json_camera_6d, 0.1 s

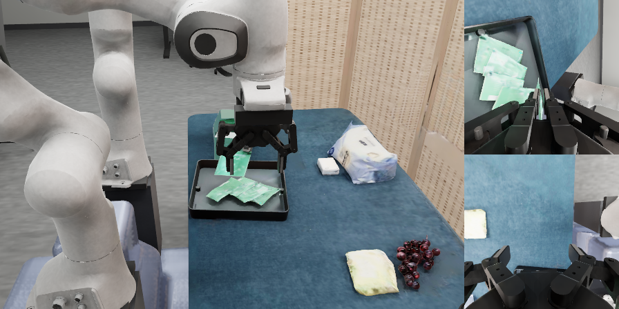R 45 28 800, 0 87 50, -100 4 -6, 85. L 45 -24 1198, -26 93 -28, -24 -34 -91, 7. Camera 722, -1 -87 -49
{"right": {"position": [0.045, 0.028, 0.800], "rotation": [0.072, 0.499, -0.864, -0.997, 0.037, -0.061], "gripper": 0.085}, "left": {"position": [0.045, -0.024, 1.198], "rotation": [0.934, 0.169, -0.314, -0.244, -0.339, -0.909], "gripper": 0.007}}

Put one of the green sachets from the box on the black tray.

{"right": {"position": [0.045, 0.028, 0.800], "rotation": [0.072, 0.499, -0.864, -0.997, 0.037, -0.061], "gripper": 0.085}, "left": {"position": [0.048, -0.016, 1.196], "rotation": [0.934, 0.169, -0.314, -0.238, -0.358, -0.903], "gripper": 0.000}}
